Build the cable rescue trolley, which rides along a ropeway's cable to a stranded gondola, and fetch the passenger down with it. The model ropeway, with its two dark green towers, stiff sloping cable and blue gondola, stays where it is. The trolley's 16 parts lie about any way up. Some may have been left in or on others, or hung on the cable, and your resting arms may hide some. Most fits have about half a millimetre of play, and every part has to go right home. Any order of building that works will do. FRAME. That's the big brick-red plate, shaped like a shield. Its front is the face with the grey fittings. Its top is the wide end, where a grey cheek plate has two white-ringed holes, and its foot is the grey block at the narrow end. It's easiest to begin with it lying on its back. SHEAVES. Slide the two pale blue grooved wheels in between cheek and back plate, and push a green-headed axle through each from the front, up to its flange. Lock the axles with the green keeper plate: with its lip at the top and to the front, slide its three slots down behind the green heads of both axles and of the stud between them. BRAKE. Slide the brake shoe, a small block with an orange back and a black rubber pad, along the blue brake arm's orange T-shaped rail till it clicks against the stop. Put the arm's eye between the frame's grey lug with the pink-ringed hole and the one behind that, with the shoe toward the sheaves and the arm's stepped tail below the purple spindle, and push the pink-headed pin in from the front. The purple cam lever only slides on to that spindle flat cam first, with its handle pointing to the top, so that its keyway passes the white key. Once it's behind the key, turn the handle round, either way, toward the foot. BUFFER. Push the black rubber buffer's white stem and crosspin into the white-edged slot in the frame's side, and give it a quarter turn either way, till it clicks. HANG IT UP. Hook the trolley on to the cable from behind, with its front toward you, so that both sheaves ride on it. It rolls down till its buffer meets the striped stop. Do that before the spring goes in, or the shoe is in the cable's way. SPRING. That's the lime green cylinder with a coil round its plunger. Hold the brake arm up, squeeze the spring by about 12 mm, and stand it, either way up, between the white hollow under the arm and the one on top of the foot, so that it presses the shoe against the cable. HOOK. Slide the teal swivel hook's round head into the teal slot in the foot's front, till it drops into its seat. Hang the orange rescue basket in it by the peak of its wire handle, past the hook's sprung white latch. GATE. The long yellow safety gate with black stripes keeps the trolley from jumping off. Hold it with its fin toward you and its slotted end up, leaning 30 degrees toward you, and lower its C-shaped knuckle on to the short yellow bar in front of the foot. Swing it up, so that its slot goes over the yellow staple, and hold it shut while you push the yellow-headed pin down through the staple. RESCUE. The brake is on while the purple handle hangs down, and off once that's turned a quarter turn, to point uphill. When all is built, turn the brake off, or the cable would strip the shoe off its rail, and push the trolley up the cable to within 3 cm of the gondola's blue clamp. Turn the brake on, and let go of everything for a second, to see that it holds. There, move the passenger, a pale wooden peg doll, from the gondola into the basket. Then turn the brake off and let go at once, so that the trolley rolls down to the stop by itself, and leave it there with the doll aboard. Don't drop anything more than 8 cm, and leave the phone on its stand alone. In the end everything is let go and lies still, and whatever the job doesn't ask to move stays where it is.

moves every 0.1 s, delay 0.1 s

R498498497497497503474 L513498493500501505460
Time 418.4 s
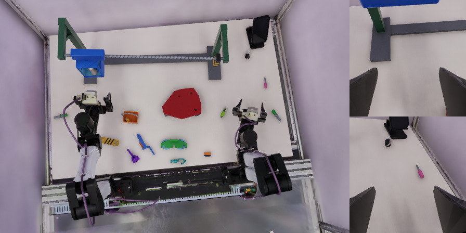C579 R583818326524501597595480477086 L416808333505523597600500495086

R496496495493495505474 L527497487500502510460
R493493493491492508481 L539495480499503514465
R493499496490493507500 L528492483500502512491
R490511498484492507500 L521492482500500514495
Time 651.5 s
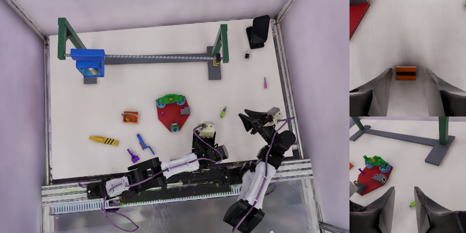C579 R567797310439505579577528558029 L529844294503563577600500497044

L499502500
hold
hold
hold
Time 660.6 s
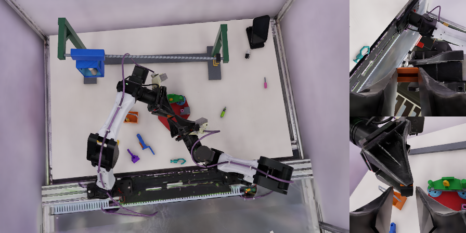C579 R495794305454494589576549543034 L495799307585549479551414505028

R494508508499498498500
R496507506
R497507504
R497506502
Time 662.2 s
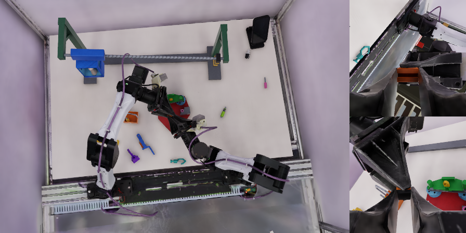C579 R494797307452496588576548544018 L495799307585549479551414505028

R500499500500500500484
R500499500500500500484
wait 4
L500499500500500500514
L500499500500500500514
L500499500500500500513
hold
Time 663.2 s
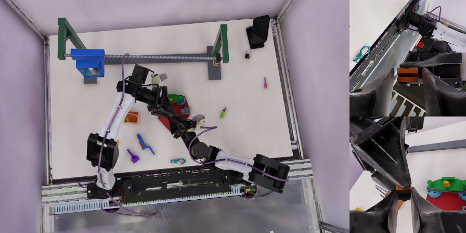C579 R494797307452496588576548544018 L495799307585549479551414505040

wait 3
L488493503
L478487505
L472483507
L478488507
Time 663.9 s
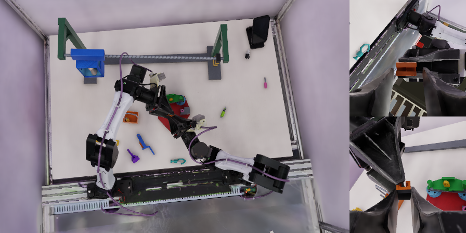C579 R494797307452496588576548544018 L492796308585549480551414505040

L482495503
L486500500497503500500
L486501502497502500500
L487503505497502500500
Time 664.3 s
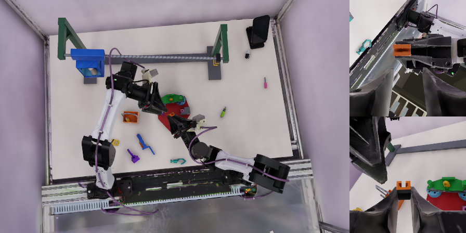C579 R494797307452496588576548544018 L486790309585550482551414502040

L488505506497501500500
L490506506496502500500
L491507505496502500500
L491506505496501500500
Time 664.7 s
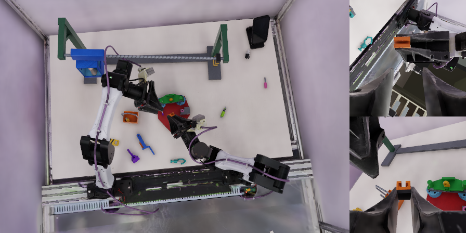C579 R494797307452496588576548544018 L483788310585550481551414502040

L491507505496501500500
L494508504497501500500
L497508505497501500500
L499510505497501500500
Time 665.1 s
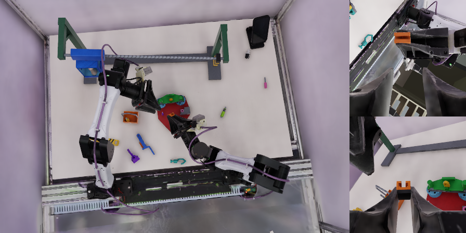C579 R494797307452496588576548544018 L481787310585550481551414502040

L499510505497501500500
L499511505497501500500
L499511506497501500500
L499510505
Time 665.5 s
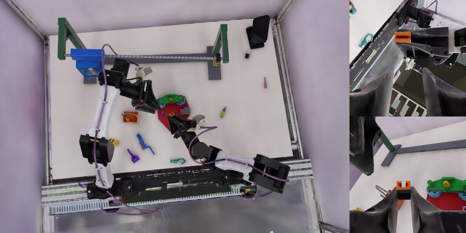C579 R494797307452496588576548544018 L481788310585550480551414503040

L499506503
hold
L500497500
L500497500
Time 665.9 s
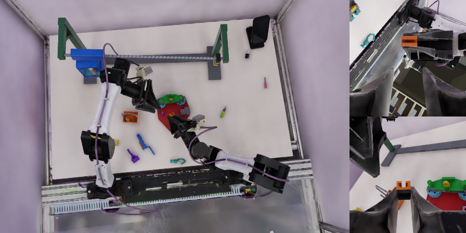C579 R494797307452496588576548544018 L480790311584549479551414505040

L500498500
hold
hold
hold
L500508491501496506489
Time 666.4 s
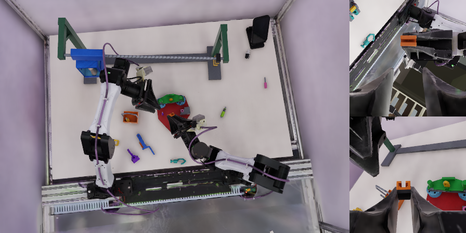C579 R494797307452496588576548544018 L480790311584549479551414504040

L500517483503491513489
R515502500497499498490 L499521478504488517492
R530504500493498496490 L498515483509487519500
R540506500490497495490 L501511491511489517500
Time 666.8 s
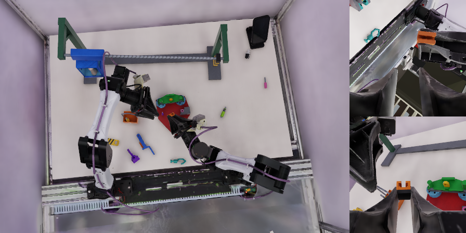C579 R497795308452496588576549543018 L479795303579558483560421511030

R544513499487496493490 L501518494509488517500
R541527496484494489490 L500525493507487518500
R537539495482492485490 L499525492506487518500
R538542493480491484490 L499521492508487517500
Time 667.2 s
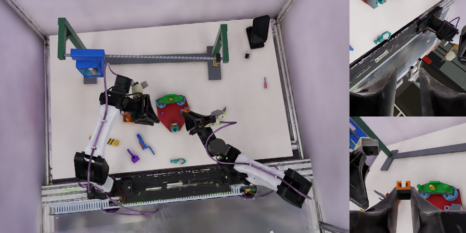C579 R512789310453501588575553540018 L478801298570571492571431514030

R538542491479490484490 L499519494509487517500
R536540490479490485490 L498519494509487517500
R535536489479490487490 L498520494508486517500
R534531488479489488490 L497521494508485517500
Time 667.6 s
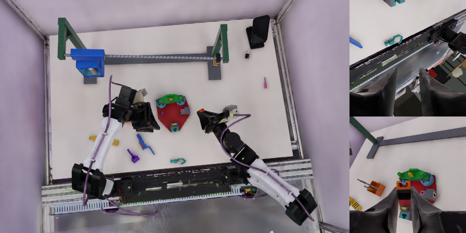C579 R527794310451517586579551535018 L478805293559581501579441517030

R532523489481489490490 L496521494508485517500
R533519488482488491490 L496521494508485517500
R532517486482486491490 L496520495509485517500
R531515486483486492490 L496520496509485517500
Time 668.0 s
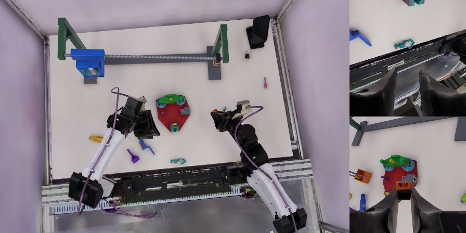C579 R542798311452533581582550527018 L478811287546589507586454523030

R530513486484485492490 L495520496509484517500
R529515485483484493490 L494520497509484517500
R529516486483485493490 L494520497509484516500
R531514486483485494490 L493520496510483516500
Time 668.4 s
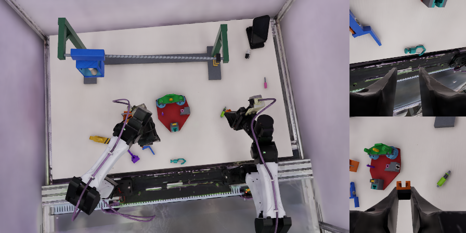C579 R554800311453546575584548524018 L477816282532594512590466528030

R531512486484485495490 L493520495510483517500
R530510486486485496490 L493519496511483516500
R517508486490487498490 L494512502510486512500
R502506485494488500490 L492515500510485513500
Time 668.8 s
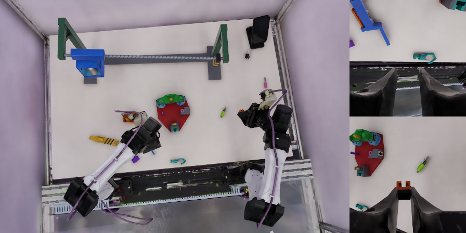C579 R569803311453561564586547520018 L477822277515597518591479536030

R492502486497490502490 L491515498509485514500
R491498491499492502490 L491519493509485515500
R493497495499494502490 L490516496507487512500
R494496496500495502490 L488516498506488513500
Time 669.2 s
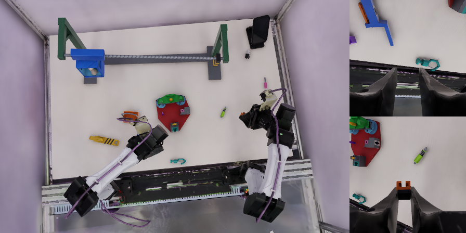C579 R568804308450563560585546523018 L477824274506597524590484541030

R495497497499497502490 L487516499506489512500
R496500498499498502490 L489516498506490512500
R498501499 L489515497506491512500
L489514498506491511500
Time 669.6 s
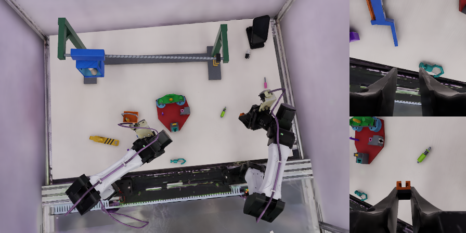C579 R567803307447562558584548526018 L477827273498597525588489547030

L488514498506492512500
L488513498506492511500
L488511500506493510500
L488509502505495508500
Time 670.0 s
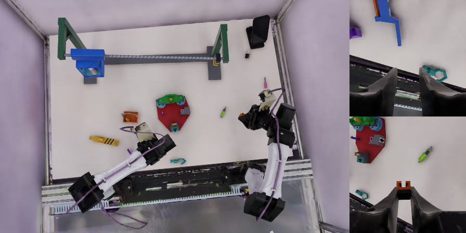C579 R567803307446562558584548526018 L477829270491596526586494551030

L488507504505496507500
L489507504505497507500
L489507504505497506500
L490507504505497506500
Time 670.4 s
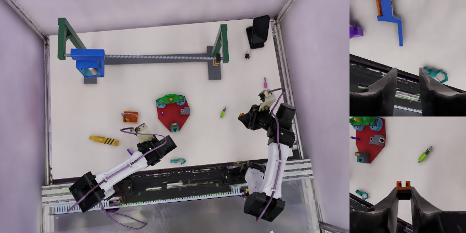C579 R567803307446562558584548526018 L477830270490596526585495552030

L491505503504498505500
L494503504504499504500
L497501503503500502500
L498501502
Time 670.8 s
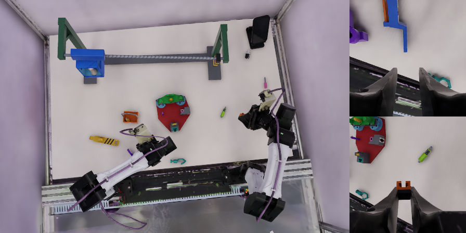C579 R567803307446562558584548526018 L474831271485594529584497554030

hold
hold
L502499500
L502499500
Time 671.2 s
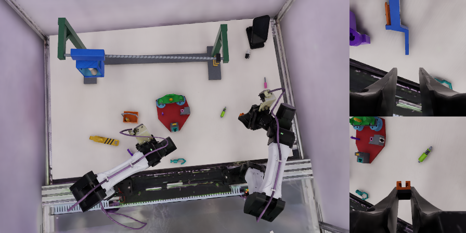C579 R567803307446562558584548526018 L474831271484594530584497554030

L502499500
L502499500
L502499500
L502499500
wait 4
L501504500505500504492
L500509500510500508492
L498514500515500512494
L494518503518498515500
L492519507519496515500
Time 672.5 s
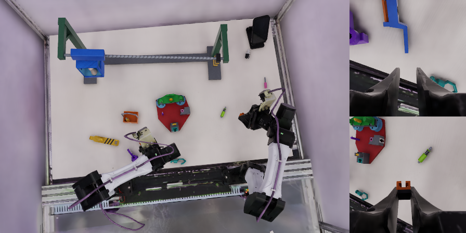C579 R567803307446562558584548526018 L475834269479590537586499550023

L491517510520495515500
L490515513516495510500
L490512514512496506500
L490509514509497503500
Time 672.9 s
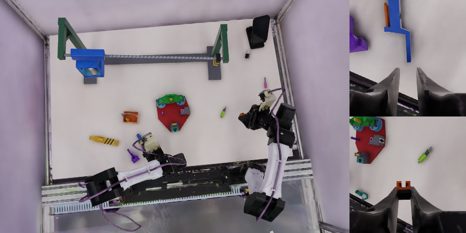C579 R567803307446562558584548526018 L474840269468581548586503551023

L493508513507497502500
L494509512506498502500
L493507510504498502500
L492507510504498502500
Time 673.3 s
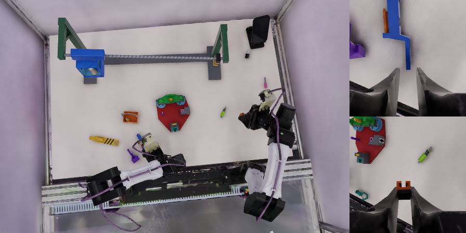C579 R567803307446562558584548526018 L473842271468579552586502552023

L492507510503498502500
L492506509503498503500
L493505508502499503500
L493503507502499504500
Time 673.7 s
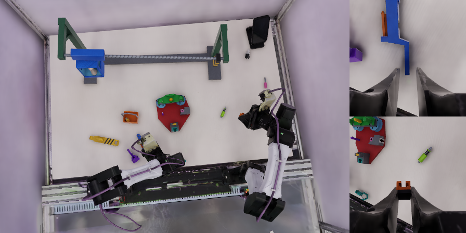C579 R567803307446562558584548526018 L473844272468579552585500553023

L493502506502499504500
L492501506502499504500
L492501506502499504500
L493500505502500503500
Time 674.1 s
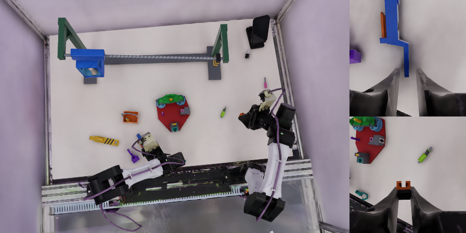C579 R567803307446562558584548526018 L473845273467578552585500553023

L495500503
L497500501
hold
hold
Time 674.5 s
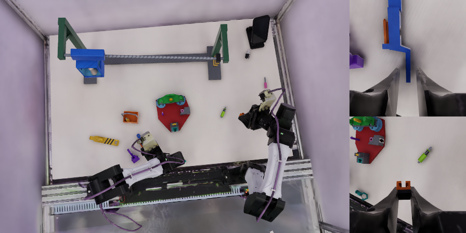C579 R567803307447562558584548526018 L471845274465577554585501553023

hold
hold
L500500499500500500477
L500500499500500500477
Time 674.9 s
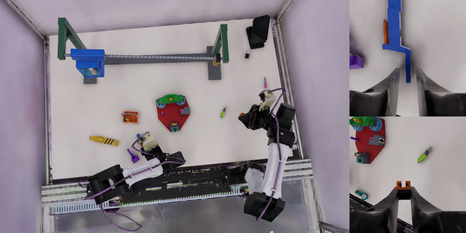C579 R567803307447562558584548526018 L471844274465577554585501553018

L500500499500499500487
L500500499500499500495
L500500499500499500495
L500500499499500500495
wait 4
L500485499
L499470499
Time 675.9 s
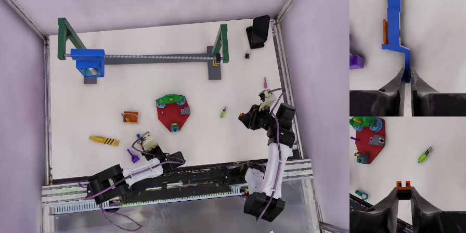C579 R567803307447562558584548526018 L471844274465577554585502553006

L500458499500501500495
L505454501500507500495
L505457501500513503495
L504466501499519508495
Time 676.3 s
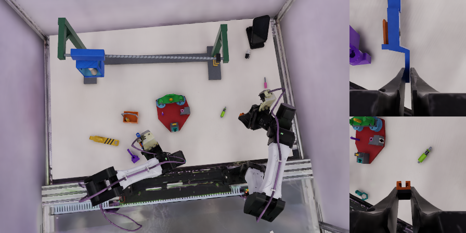C579 R567803307447562558584548526018 L472836274465577554586503552006

L504471503499523511495
L506472504500526512495
L508471506501528511495
L509470507502528511495
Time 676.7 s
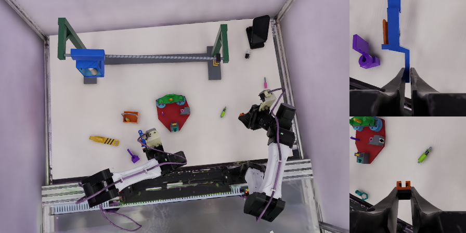C579 R567803307447562558584548526018 L472830274468575558593516532006

L510469507503528511495
L512469508504528511495
L513469508504527511495
R490498499493503502490 L513469509505527512495
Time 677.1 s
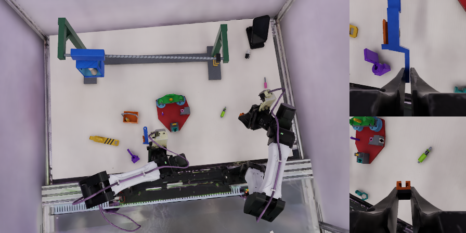C579 R567803307447562558584548526018 L472826275472572563595528511006

R481495498486505503490 L514468509505526511495
R474491497480508504490 L514468509506526512495
R475491496475512504490 L515467509506525511495
R477495494472515505490 L516467510507525511495
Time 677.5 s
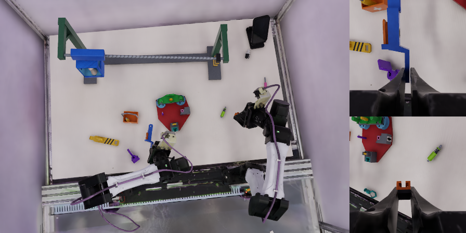C579 R559800307446567551583552520018 L474821276477568570588545486006

R478497493470516504490 L516467510508525511495
R478498492470516504490 L516466510508524511495
R478497492470516504490 L517465509508524511495
R478496491470516504490 L517465509509523512495
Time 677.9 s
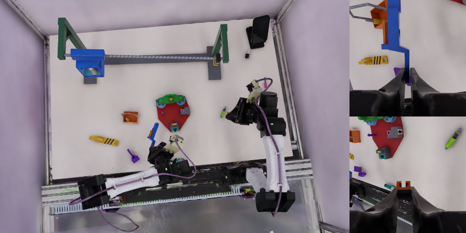C579 R551797307447575541582557501018 L474816277481564574576557470006

R477496491470516503490 L517465509509523512495
R477495491470515503490 L517465509509522512495
R476495490470515503490 L517464509509521512495
R477495489470515503490 L517463509510520512495
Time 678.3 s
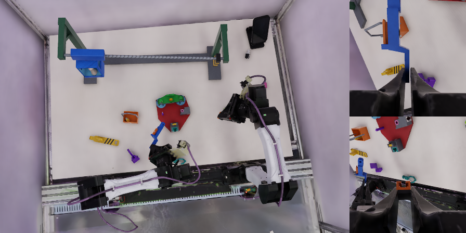C579 R543794306448581527579558478018 L476811278486559579556571457006

R476495489470514503490 L517463508511520512495
R476494489470514502490 L517463508511520513495
R476494489469514502490 L517462508511519513495
R475493488469513503490 L516462508511518513495
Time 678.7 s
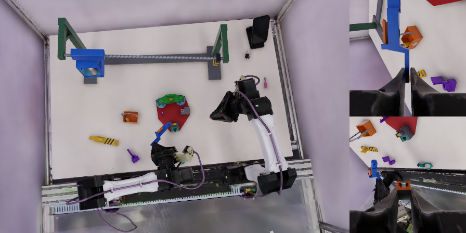C579 R534791305448585511573551454018 L479805280491552585529583452006

R474492487469513504490 L516462507511518514495
R473490486468513505490 L515462506511517514495
R472489486468513505490 L515462506512517514495
R471488487468513505490 L514462506512516514495
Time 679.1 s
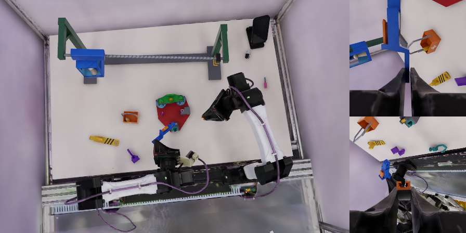C579 R526789304446584496565539435018 L481800281496546588503589454006

R471488487468512505490 L513463506512516515495
R471487487468512505490 L512464505512515516495
R473487487469512505490 L510467504512514516495
R481490488475509504490 L509473502510510511495
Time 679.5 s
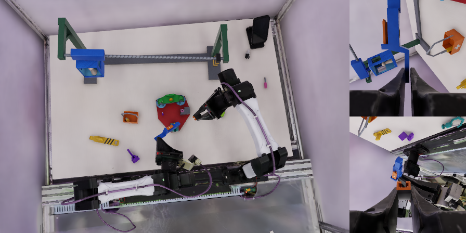C579 R517786303442580483557525422018 L484793283501539592479590462006

R483493488479507503490 L508474502510509510495
R485495489482506503490 L508474502509508509495
R485496489484505502490 L507474501509507508495
R488497491487504502490 L505477500508505504495
